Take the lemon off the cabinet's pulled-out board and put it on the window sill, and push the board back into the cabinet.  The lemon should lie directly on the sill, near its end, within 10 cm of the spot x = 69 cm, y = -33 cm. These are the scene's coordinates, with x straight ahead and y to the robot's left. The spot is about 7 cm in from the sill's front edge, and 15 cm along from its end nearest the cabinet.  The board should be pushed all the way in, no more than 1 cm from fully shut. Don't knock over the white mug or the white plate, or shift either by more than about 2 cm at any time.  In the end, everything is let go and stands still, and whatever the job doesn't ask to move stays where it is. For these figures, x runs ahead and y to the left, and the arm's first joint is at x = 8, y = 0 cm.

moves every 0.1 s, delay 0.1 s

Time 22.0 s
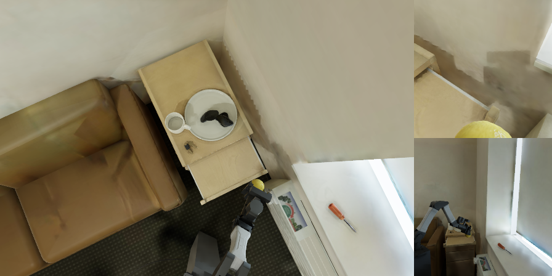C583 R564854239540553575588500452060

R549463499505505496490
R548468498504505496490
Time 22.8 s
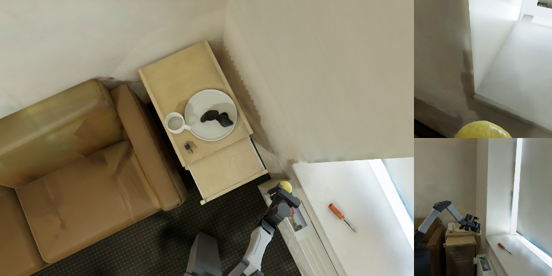C583 R594845237554549569579500438060

R550488494500506498490
R550487494501506498490
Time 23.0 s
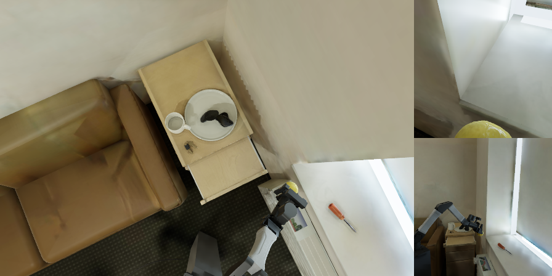C583 R601846236556549567576500435060

R549488493501506498490
R550490492500507498490
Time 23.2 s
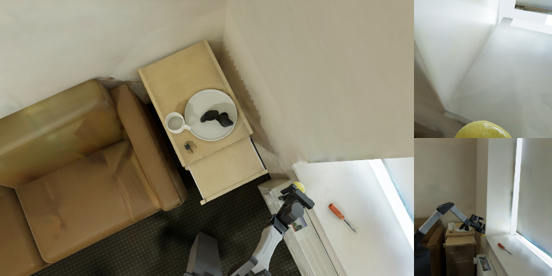C583 R608845236559548565574500432060

R550490492500507499490
R550490492500508499490
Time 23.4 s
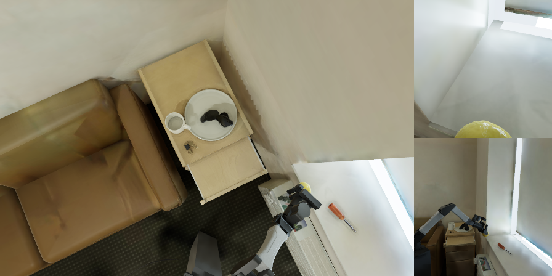C583 R615845235561548563572500430060

R549494491500508499490
R549498489500509499490
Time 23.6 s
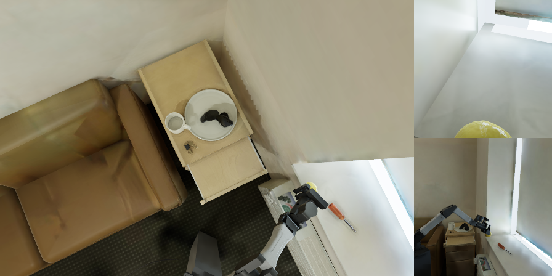C583 R623846236563548561569500428060

R548502488499509499490
R534500488499507500490
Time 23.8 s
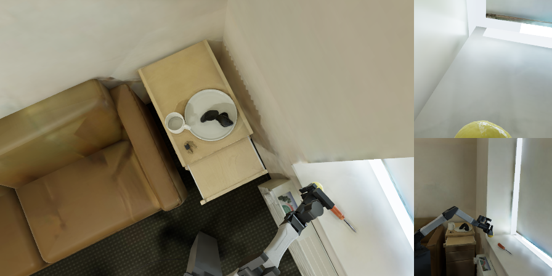C583 R630847236565547559567500426060

R524505488499506500490
R518507490500505500490
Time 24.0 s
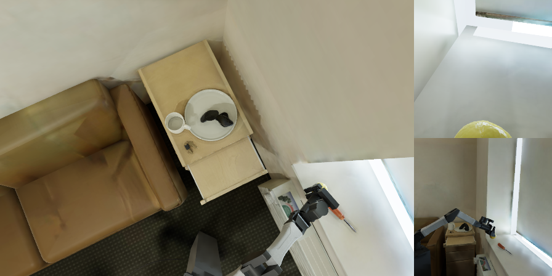C583 R634850234566549557565500424060

R518506494501505498490
R518504494501505498490
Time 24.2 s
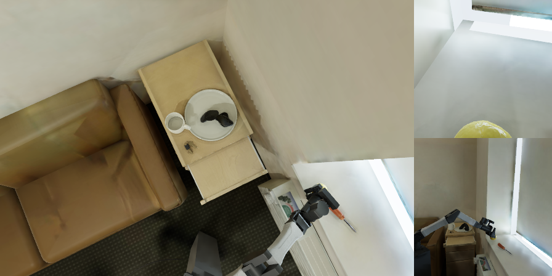C583 R635853234566550556565500424060

R516500493502505497490
R516494493503504497490
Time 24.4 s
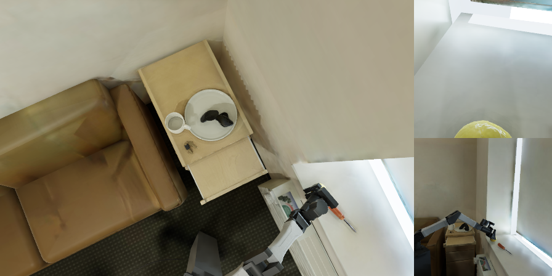C583 R636857234566551555564500424060

R516490494503504496490
R516492494503504496490
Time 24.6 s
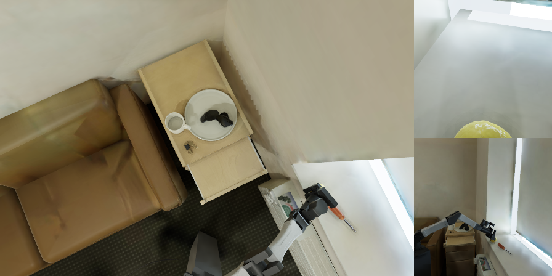C583 R636858234566552555564500423060

R516495494503504496490
R515497493503504496490
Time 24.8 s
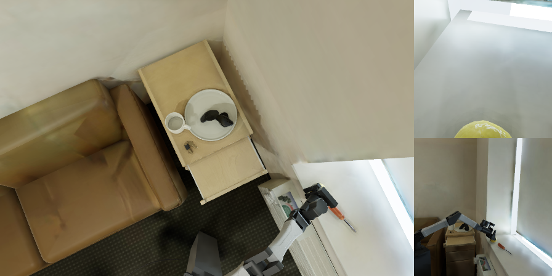C583 R636858234566551555564500423060

R514500493503504497490
R513500492502504497490
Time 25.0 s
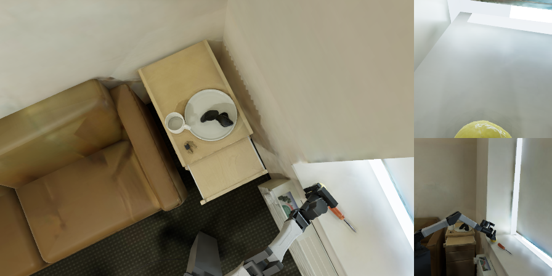C583 R636858234567550555564499423060

R512500491502504498490
R511500491501504499490
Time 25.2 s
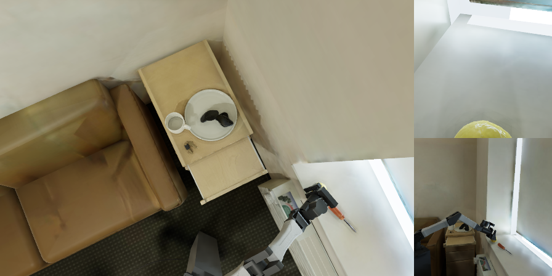C583 R637858235567549556564499423060

R511500490501504499490
R511500490501504499490
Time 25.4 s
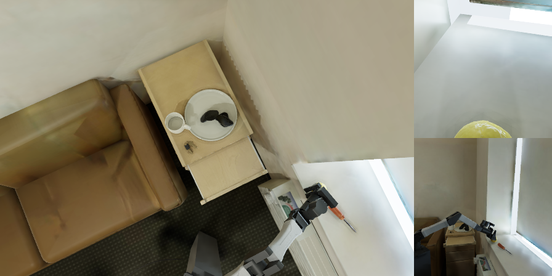C583 R637858235567549556564500423060

R511500490501504499490
R510500491501504499490
R509499491500503499490
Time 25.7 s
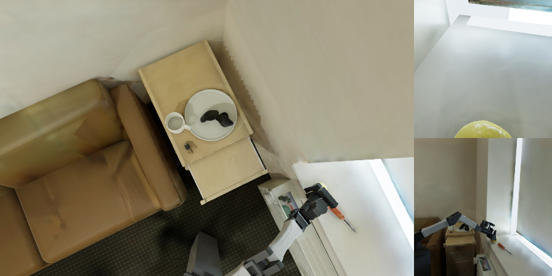C583 R638858234568548556564500423060

R507500493
R504500495
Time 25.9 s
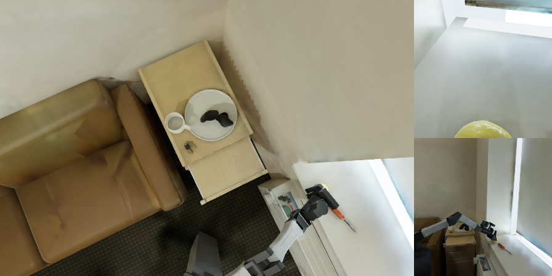C583 R639858233569547555563500422060

R501501497
R498501499
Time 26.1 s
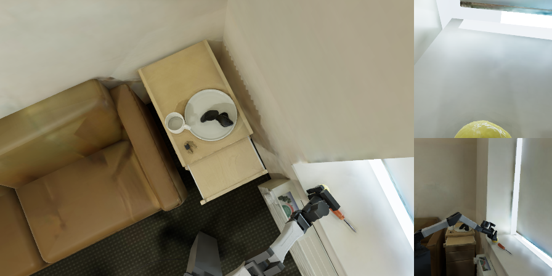C583 R640858232570547554562500421060

R497501501
R497501501
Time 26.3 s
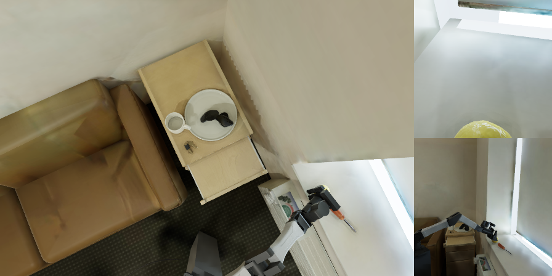C583 R640858232570547554561499421060

R497501502
R497501502
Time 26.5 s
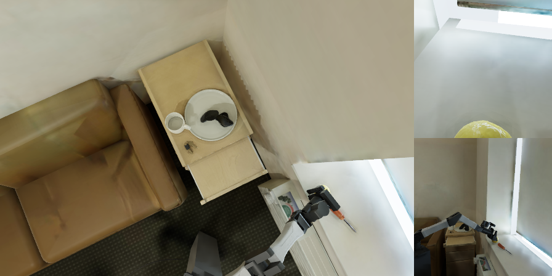C583 R640858232570547553561499421060

R497501502
R497501502
R497501502
R497501502
R497501501
R497501501
R497501501
R497501502
R497501501
R497501501500499501515
R498501501500499501515
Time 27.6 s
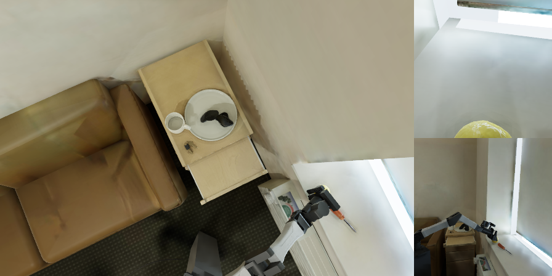C583 R640858232570547553561499421060

R498501501500500500514
R498500501
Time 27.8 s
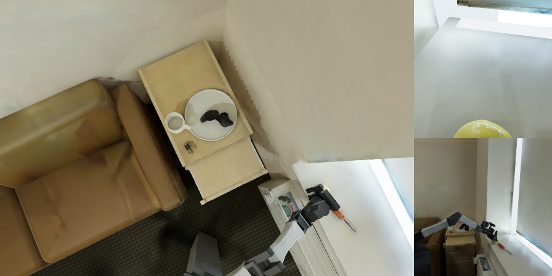C583 R640858232570548553561499421074

hold
R501497500
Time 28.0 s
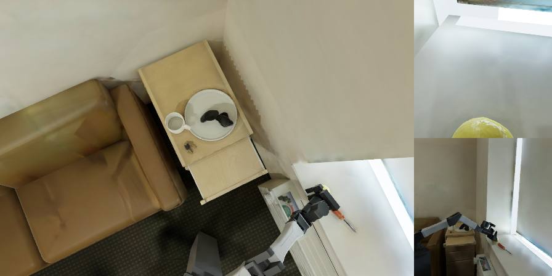C583 R640859231570548553561499421074

R502495501
R502494501
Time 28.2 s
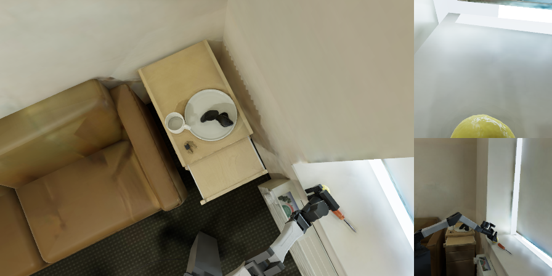C583 R640860231569549553561499421074

R499486499
R495477496
R489461492
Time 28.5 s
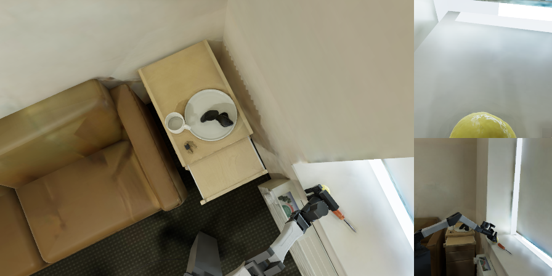C583 R638862230569551552561499421074

R489435493503499496500
R482429496505495494500
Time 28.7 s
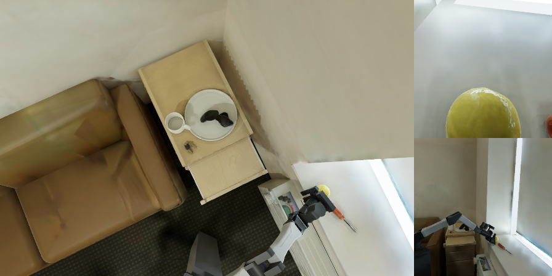C583 R634864227567555551561499421074

R475437499506490493500
R467457500506486493500
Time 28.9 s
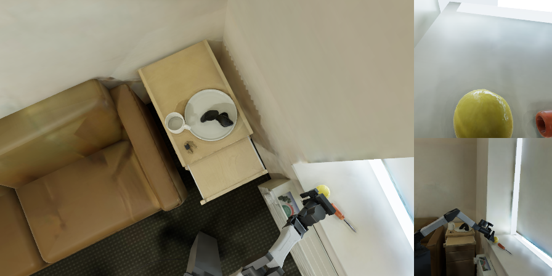C583 R631855225567554552561500421074

R465482503505483494460
R465498506504482495460
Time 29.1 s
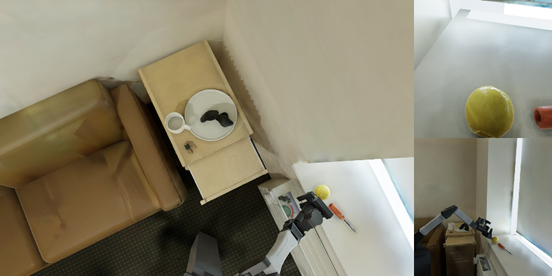C583 R625852223564553556566500424067

R466501510505481495460
R467496513506480493462
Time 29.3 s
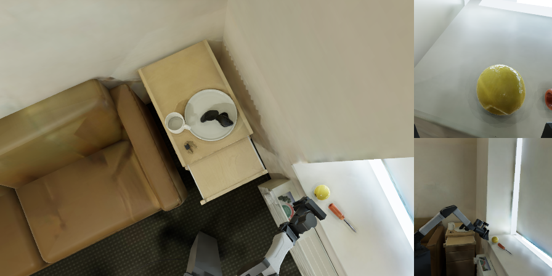C583 R618857221559555559571501429027

R467488516507479492483
R470482519508479490500
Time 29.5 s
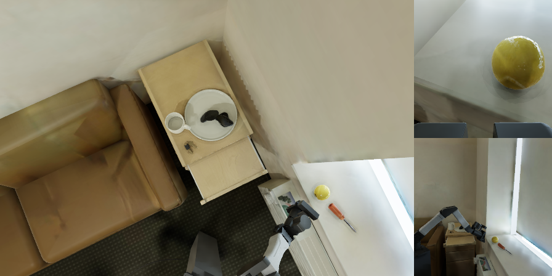C583 R611864220552557563576503435000

R470481519509479490500
R470484518509479490500
